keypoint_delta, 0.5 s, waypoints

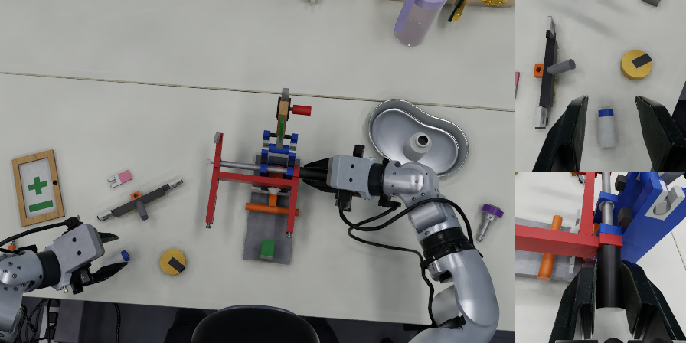R 83 849 254, -86 45 22, 12 -24 96, 18. L -214 851 131, 68 67 32, 42 0 -91, 39. Camera 925, 0 96 29, 100 0 0

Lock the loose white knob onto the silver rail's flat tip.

R500500500500499504499501496 L462534491499503490497502499
